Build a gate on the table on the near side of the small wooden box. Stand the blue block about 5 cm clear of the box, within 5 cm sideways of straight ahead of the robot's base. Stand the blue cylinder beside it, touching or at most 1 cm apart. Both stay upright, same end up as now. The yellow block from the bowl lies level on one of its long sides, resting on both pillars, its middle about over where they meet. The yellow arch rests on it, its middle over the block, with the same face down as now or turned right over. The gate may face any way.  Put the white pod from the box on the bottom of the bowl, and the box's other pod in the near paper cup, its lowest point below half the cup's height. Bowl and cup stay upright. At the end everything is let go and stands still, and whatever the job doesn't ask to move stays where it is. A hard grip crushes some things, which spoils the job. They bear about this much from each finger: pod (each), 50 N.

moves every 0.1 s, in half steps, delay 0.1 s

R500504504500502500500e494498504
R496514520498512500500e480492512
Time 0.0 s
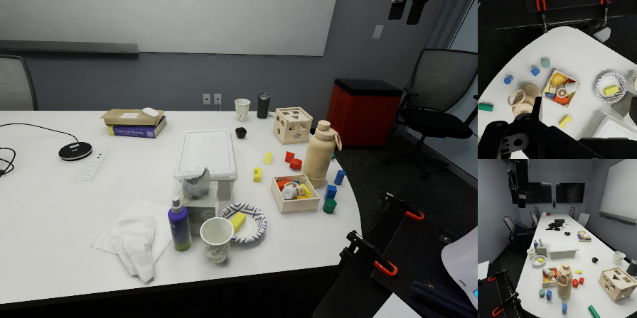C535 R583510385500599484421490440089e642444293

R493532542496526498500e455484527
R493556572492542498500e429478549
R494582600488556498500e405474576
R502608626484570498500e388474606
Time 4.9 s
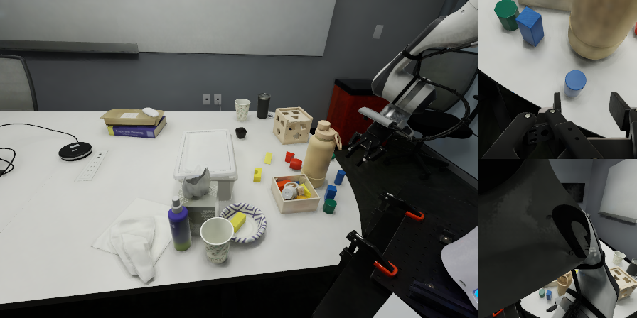C535 R613629432447582479466502594054e641479376

R476552486506496496500
R476552484506496496500
R476554484506498496500
R476556486506498496500
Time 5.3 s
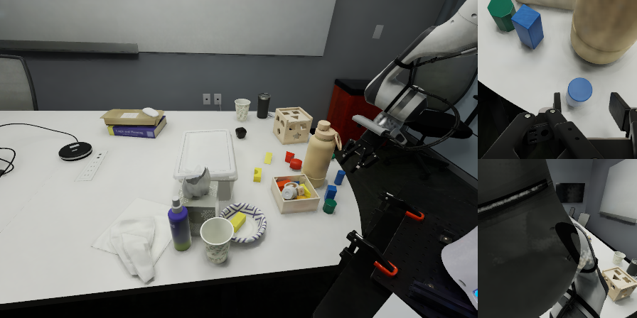C535 R608636431447582480466501594054e641483379

R480550486506496496500
R484544488504496496500
R490534494506496496500
R496524500506496496500
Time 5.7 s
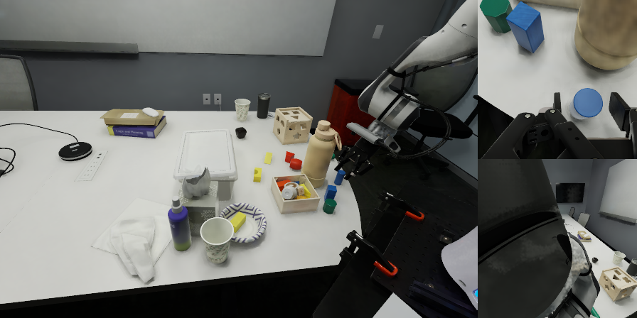C535 R605642428447582479466502594054e640486381

R500516502506496496500
R502510502506496496500
R504508502506496496500
R504508502506496494500
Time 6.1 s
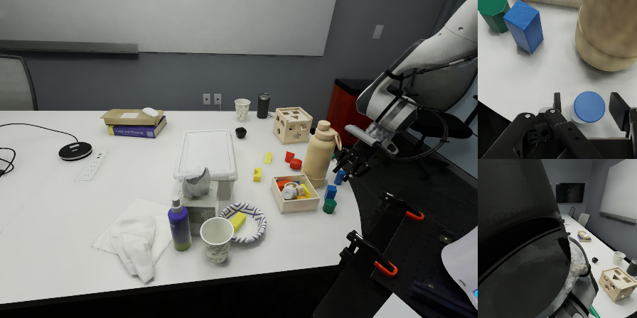C535 R604643428447582479466502594054e640487382

R504508502506496494500
R504508500506496496500
R504506498504498496460
R506506494502498496460
R506504492500498498460
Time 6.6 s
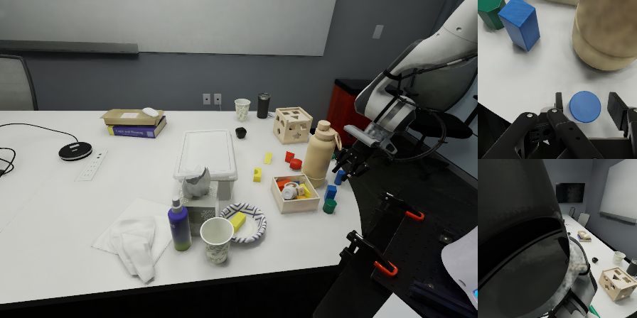C535 R604643429448583481465500594041e639488382

R506500492500500498460
R506498494500500498469
R506498494500500498471
R504498494500500498472
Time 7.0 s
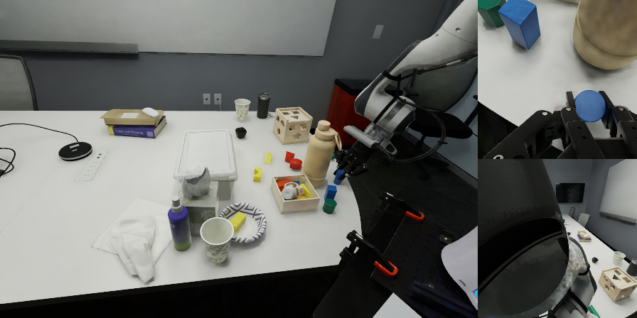C535 R604644429448583481465500594029e639488382

R504498494500500498471
R504498494
R504498494
R504498496
hold
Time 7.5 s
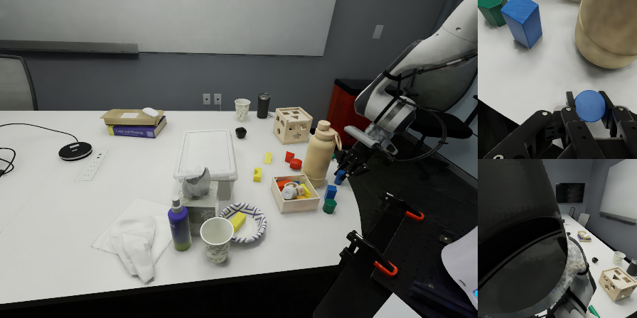C535 R604644429449584481465500594029e639487382

R500472500
R498446500
R510416482
R521392464
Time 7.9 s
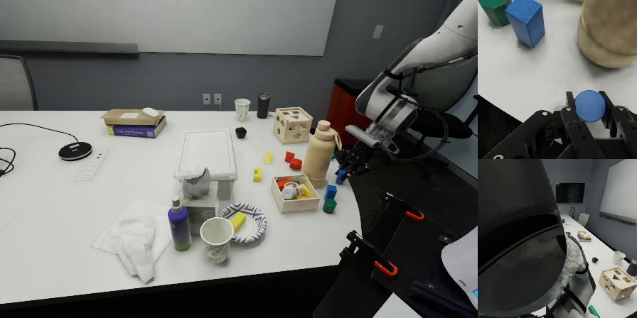C535 R606641428450584482465499594029e638483379

R517374420
R510364386
R491366356496500506490
R471368341498500506490
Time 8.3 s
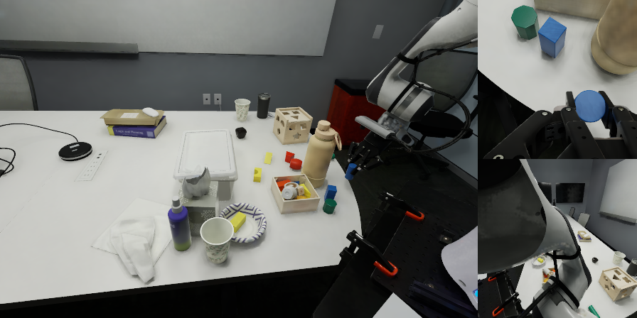C535 R609628419451585482465500594029e637471372

R457384347498488506490
R451398357500476504490
R454418385500456502490
R460434409500440502490
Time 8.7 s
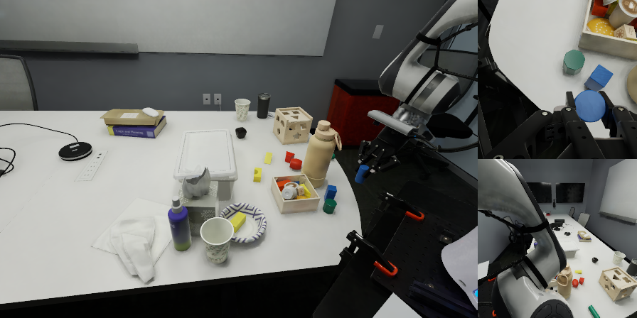C535 R603613395451584476457500590029e632455357

R465448427500426502490
R465458437500420502490
R463466439500418502490
R463470439498418502490
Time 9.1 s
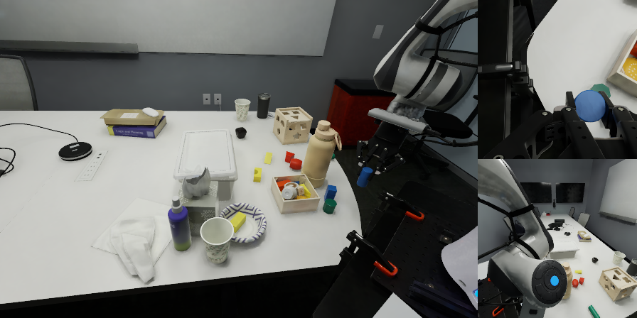C535 R598608384463584460426500568029e626451350

R463476441498418500490
R463478443498418500490
R461484447498416500490
R459490449498416500490
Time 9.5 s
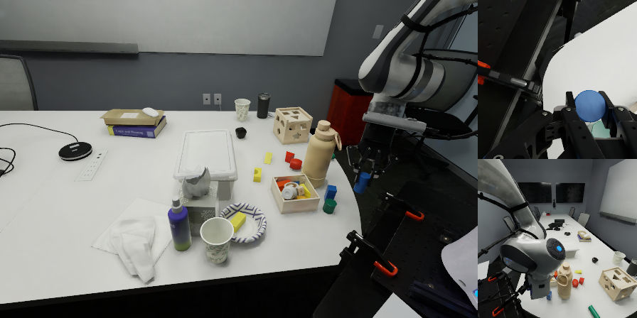C535 R592607375479584450407500537029e622450349

R459498455500416500490
R457506461500416500490
R455520469498418500490
R452530477496418500490
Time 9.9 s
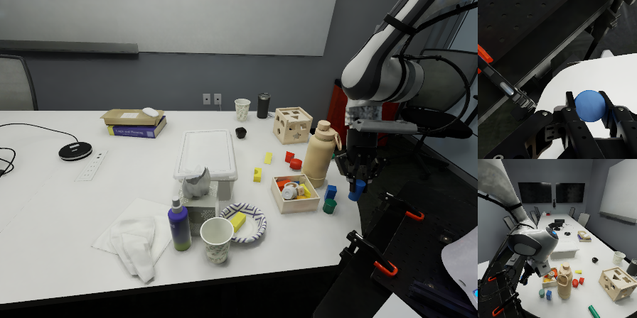C535 R586607367502584446400500496029e615450349

R450544491496418500490
R446552503496418500490
R444560517496420500490
R444566523496420502490
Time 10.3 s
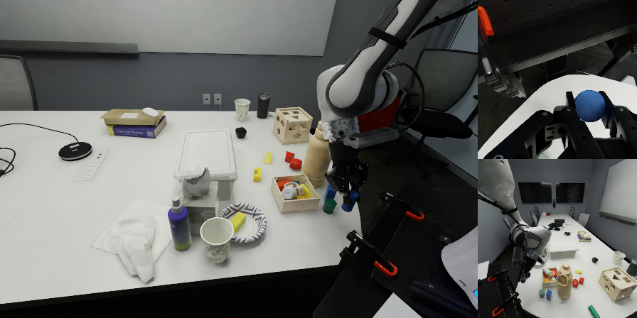C535 R580614361528584454414501450029e607455354

R449596531496442500490
R455626535498462500490
R469634535498482500490
R477632532498494500490
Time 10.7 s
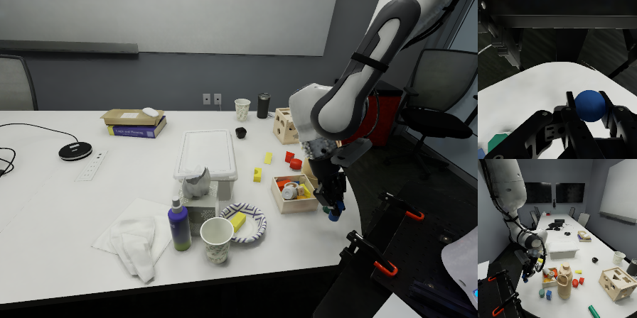C535 R575624362538584461429500430029e600463362

R483608528
R483582528
R481552528
R481530528506500498490
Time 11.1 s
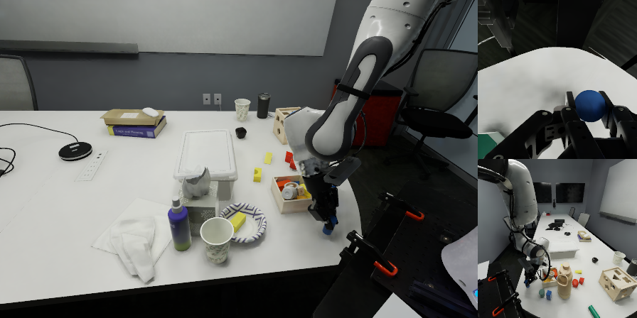C535 R575638362539583459430497428029e596475371

R482516526506500498490
R484510526506500498490
R486510524506500498490
R488510524506502498490
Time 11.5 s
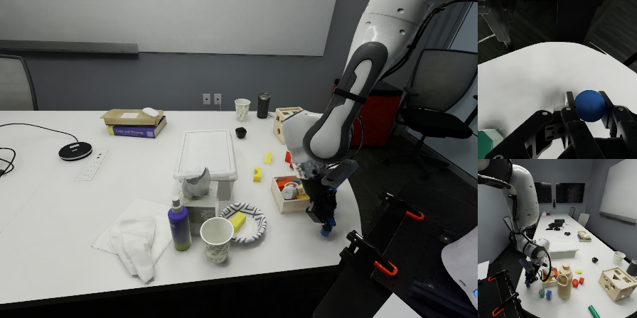C535 R574640362539583460430498428029e595477372

R490508518
R494506510
R498504504
hold
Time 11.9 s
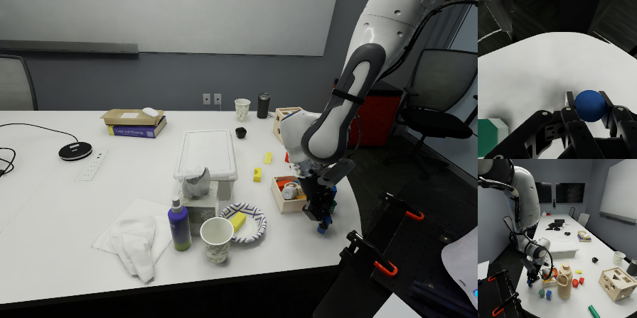C535 R573641365539584462430500429029e595478373

hold
R502496498
R502496498
R500496498
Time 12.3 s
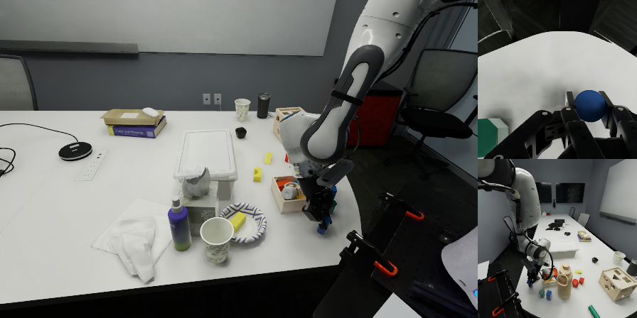C535 R573641365539584462430500429029e595479373

R500496498
R498496500
R498496500
hold
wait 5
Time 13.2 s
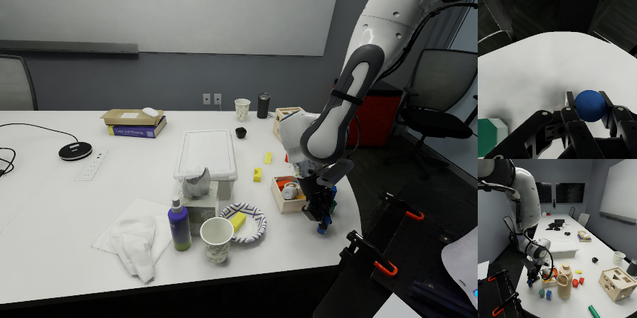C535 R573641365539584461430500429029e595479373

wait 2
R504500498
R506504496
R506512496
R506520496
R506524496
R504528496
R504526498
R502526500
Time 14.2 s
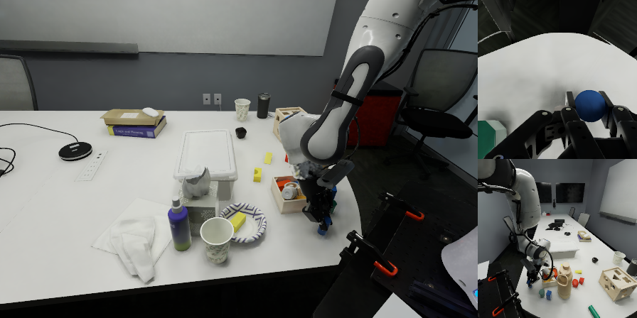C535 R573642364539583461430500429029e595480374

R502522502
R500520504
R500520504
R500520504
R498518504502500502526
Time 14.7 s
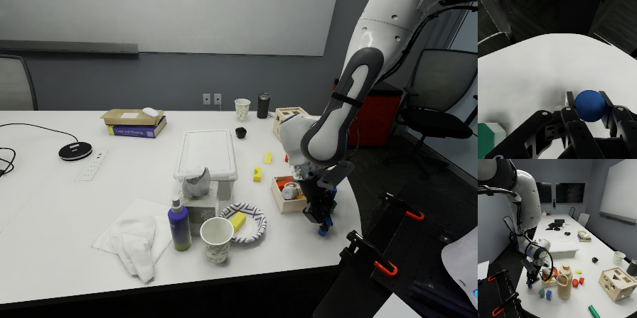C535 R573643364540583461430500429029e595480374

R498514502502500502526
R496508500502498500526
R496506500502498500517
R498478500502500500508
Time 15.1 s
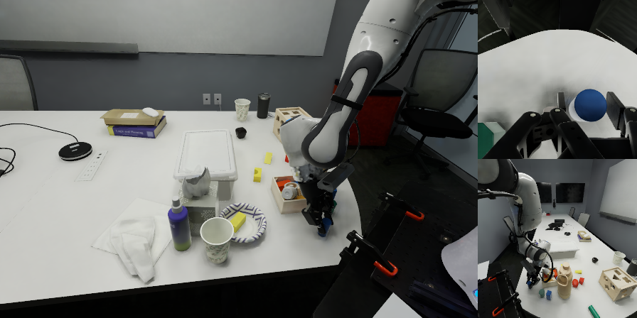C535 R574644365539584461430500429051e594481375

R498452500
R502418506510518508500
R504388508516534514500
R518364520524550520500
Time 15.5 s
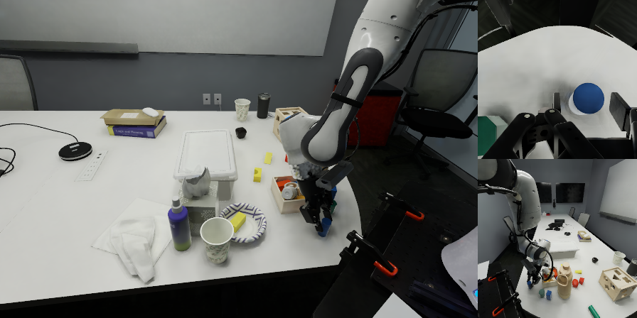C535 R571640367535586463426501433055e597476371

R535354533530558523500
R553366555534560521500
R563382567538562519500
R567414577540562515500
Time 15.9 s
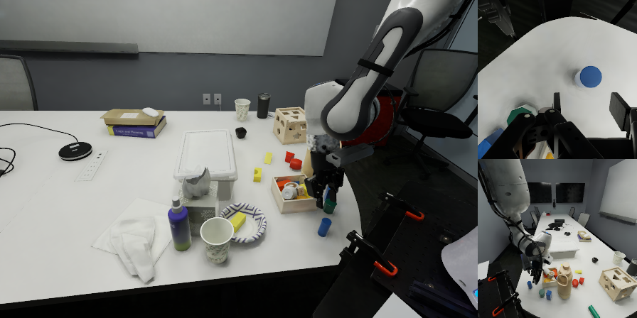C535 R573626376516594469411500454055e607463364

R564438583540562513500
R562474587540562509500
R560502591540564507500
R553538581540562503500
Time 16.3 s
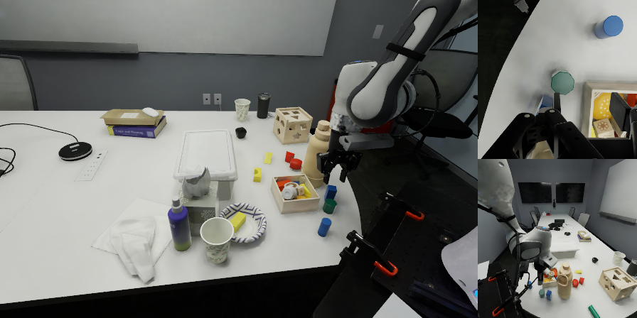C535 R581619392502599487401500484055e612455356

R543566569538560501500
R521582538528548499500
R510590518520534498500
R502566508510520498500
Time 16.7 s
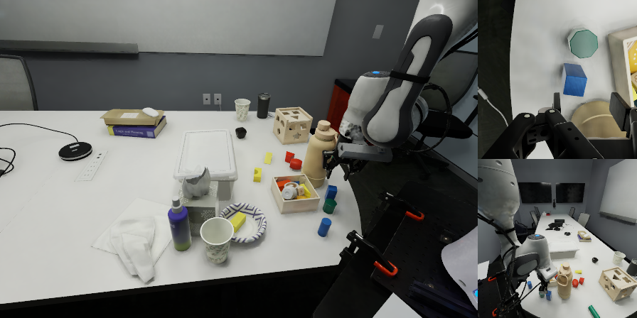C535 R588628403500600507401499514055e602462361

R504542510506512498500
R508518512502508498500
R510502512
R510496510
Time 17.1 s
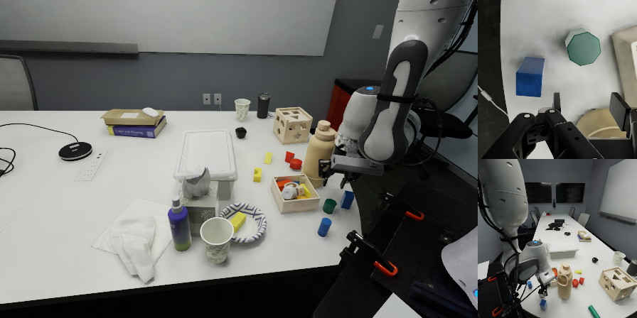C535 R587633403501600509402500518055e594468364

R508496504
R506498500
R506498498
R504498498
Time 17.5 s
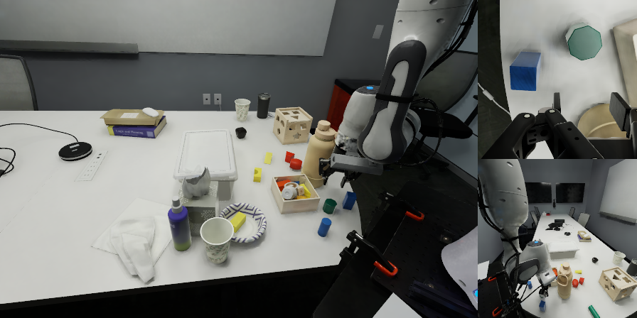C535 R588633404502599510402500520055e594468364

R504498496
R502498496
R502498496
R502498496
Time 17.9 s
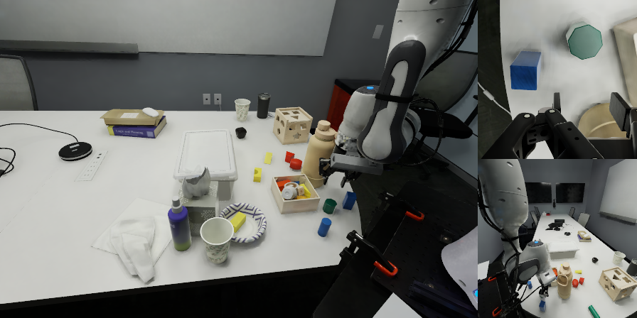C535 R588633405502599510402500520055e594468364

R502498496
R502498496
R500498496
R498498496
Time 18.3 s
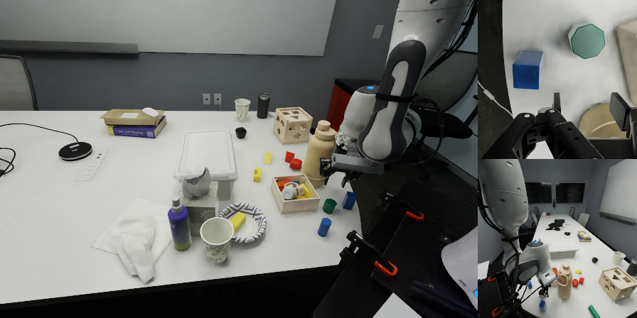C535 R589633405502599510402500520055e595468364

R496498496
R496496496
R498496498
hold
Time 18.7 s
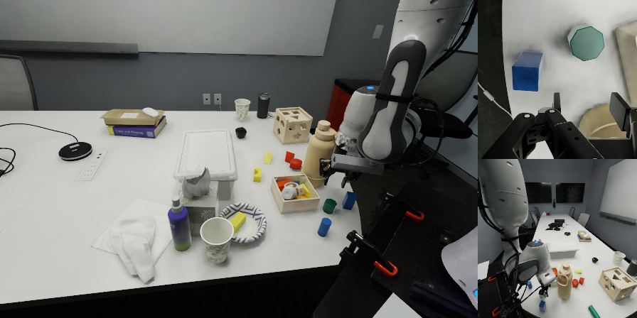C535 R588633404502600509402500519055e595468364

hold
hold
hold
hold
